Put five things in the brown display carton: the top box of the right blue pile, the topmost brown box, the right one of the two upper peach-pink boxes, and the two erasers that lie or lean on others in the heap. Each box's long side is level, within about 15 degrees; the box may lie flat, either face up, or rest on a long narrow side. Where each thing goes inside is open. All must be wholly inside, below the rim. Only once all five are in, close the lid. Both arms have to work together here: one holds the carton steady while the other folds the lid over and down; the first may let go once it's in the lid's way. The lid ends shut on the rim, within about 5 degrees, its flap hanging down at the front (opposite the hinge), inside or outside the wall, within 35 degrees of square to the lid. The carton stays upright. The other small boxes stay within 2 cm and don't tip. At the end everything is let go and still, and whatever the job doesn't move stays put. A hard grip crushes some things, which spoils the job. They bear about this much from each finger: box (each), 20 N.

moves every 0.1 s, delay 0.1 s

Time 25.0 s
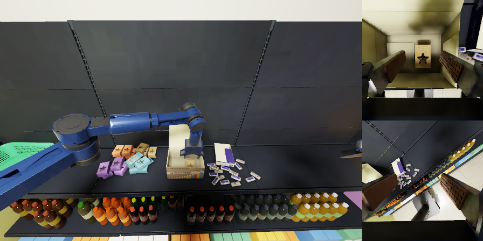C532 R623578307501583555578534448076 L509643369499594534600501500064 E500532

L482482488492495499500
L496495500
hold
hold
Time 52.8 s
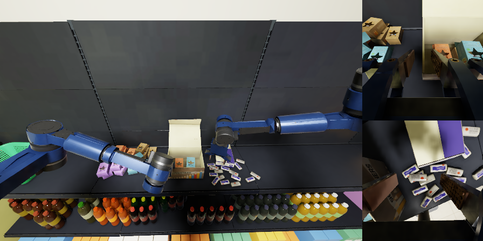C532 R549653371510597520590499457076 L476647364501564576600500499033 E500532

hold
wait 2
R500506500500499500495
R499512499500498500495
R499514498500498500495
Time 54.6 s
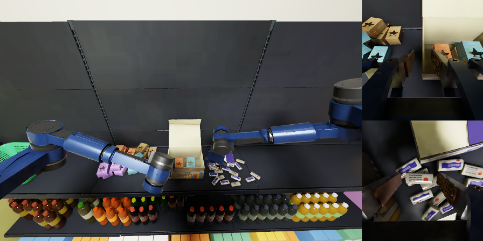C532 R547666371510597521592500460065 L476647364501564576600500499033 E500532

R500500500500500500495
R500500500500500500495
R500500500500500500495
R500500500500500500495
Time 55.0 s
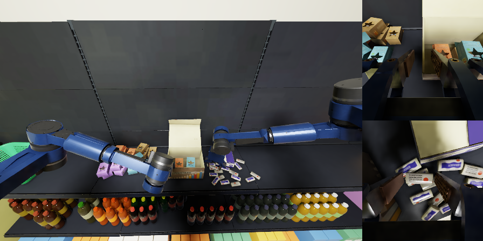C532 R547666371510597521592500460057 L476647364501564576600500499033 E500532

R500500500500500500495
R500500500500500500495
R500500500500500500495
R500500500500500500495
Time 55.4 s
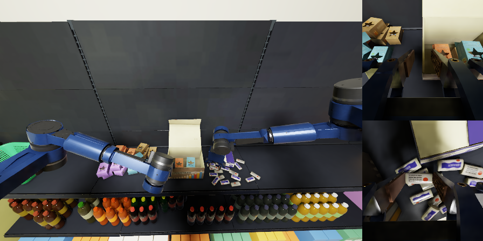C532 R547666371510597521592500460051 L476647364501564576600500499033 E500532

R500500500500500500495
R500500500500500500495
R501486500500500500507
R502472500
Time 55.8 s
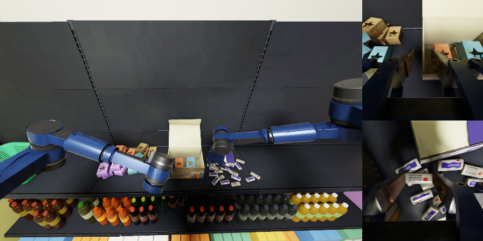C532 R547664370510597520591499460051 L476647364501564576600500499033 E500532

R501458501
R500450501
R485459496501492501500
R471471489501483501500
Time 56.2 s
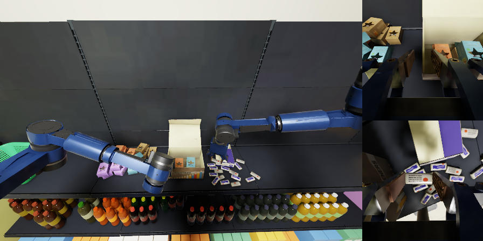C532 R547648370509597521592499462051 L476647364501564576600500499033 E500532

R468475486500481500500
R467475486500482500500
R481486492500490500500
R496496499
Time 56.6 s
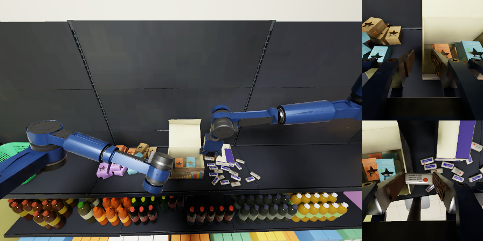C532 R533637364503597523599500488051 L476647364501564576600500499033 E500532

hold
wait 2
R495500503
R482501511500498500500
R467501518500495500500
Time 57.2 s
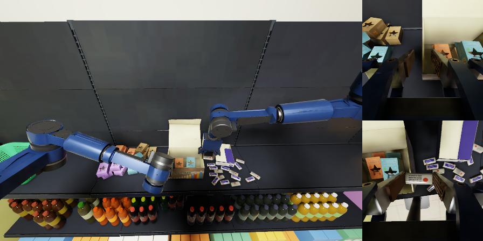C532 R530638366503597522599499489051 L476647364501564576600500499033 E500532

R457501520500494500500
R455501518500494500500
R461502512500495500500
R475502506500497500500
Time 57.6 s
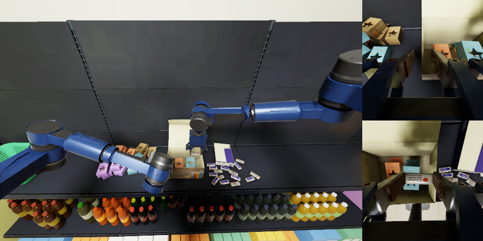C532 R513638374501598522600499498051 L476647364501564576600500499033 E500532

R490501501
R498500499
hold
hold
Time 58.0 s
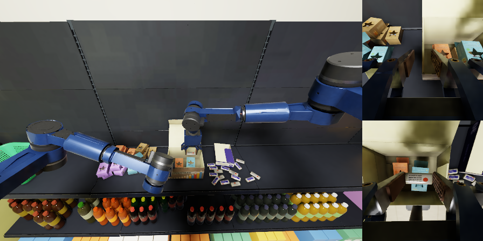C532 R510639374501598522600499500051 L476647364501564576600500499033 E500532

hold
R500506501
R500511501
R501514501
R501514501
R500514501
